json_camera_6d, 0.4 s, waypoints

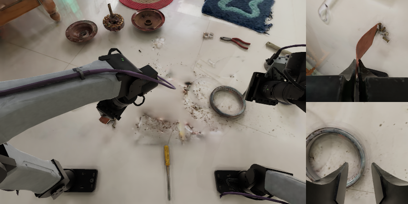R 385 -23 537, 13 -18 97, 98 19 -9, 41. L -172 39 480, -47 18 86, 74 61 28, 3. Camera 551, 0 -41 -91
{"right": {"position": [0.385, -0.023, 0.537], "rotation": [0.169, -0.964, -0.205, 0.977, 0.191, -0.093], "gripper": 0.041}, "left": {"position": [-0.172, 0.039, 0.480], "rotation": [0.479, -0.770, 0.422, 0.739, 0.613, 0.279], "gripper": 0.003}}

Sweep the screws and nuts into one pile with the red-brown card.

{"right": {"position": [0.385, -0.023, 0.537], "rotation": [0.169, -0.964, -0.204, 0.977, 0.191, -0.093], "gripper": 0.040}, "left": {"position": [-0.163, 0.003, 0.484], "rotation": [0.545, -0.738, 0.398, 0.694, 0.663, 0.279], "gripper": 0.000}}
